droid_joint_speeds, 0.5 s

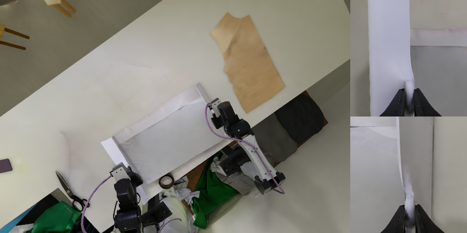R joints -5 99 78 -60 -5 -2, 352 -327 131, 17 7 -98, -5 -100 -8, 9. L joints -23 112 125 -81 -4 -19, 407 154 277, 38 -9 -92, -6 -100 7, 9. Camera 651 -161 1159, -18 1 -98, -55 -83 9

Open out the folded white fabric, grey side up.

[-0.10, 0.32, 0.41, -0.12, -0.05, -0.24, 1.00, 0.26, -0.18, -0.21, 0.06, 0.05, 0.09, 1.00]
